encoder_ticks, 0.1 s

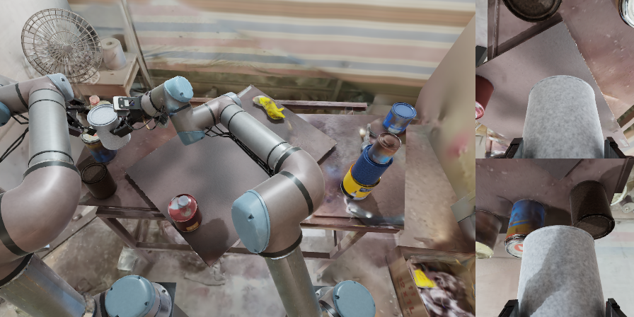R joints 126 -52 65 -145 -52 -33, 521 440 330, 7 81 -58, -100 9 1, 84. L joints 117 -76 82 -84 -133 106, 514 511 332, 18 -68 -71, 96 26 -1, 80. Camera -122 34 1061, 57 -1 -82, 2 -100 3
3482,1457,2785,401,1461,1673,84,3379,1184,2979,1088,537,3258,80

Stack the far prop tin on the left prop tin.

3499,1473,2776,392,1460,1673,73,3402,1177,3003,1075,536,3270,69
